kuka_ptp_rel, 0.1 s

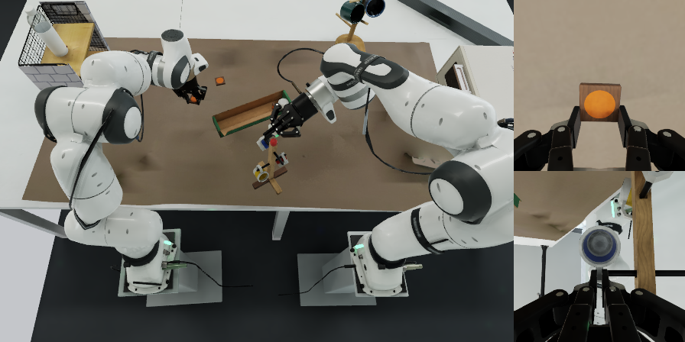R joints 21 -11 4 -137 68 100 55, 291 -9 238, -46 78 -42, -86 -50 0, 8. L joints -8 18 -9 -118 3 137 -6, 579 291 11, 0 -1 -100, -15 -99 1, 42. Camera -203 21 1079, 40 0 -92, 1 -100 0

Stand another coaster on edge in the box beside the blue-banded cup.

R: PTP_REL {A1 0.04, A2 0.78, A3 0.04, A4 0.85, A5 -0.01, A6 0.06, A7 0.10}
R: GRIP(0.3)
L: PTP_REL {A1 -0.05, A2 -0.12, A3 0.01, A4 -0.08, A5 0.08, A6 0.02, A7 -0.10}
L: GRIP(1.0)
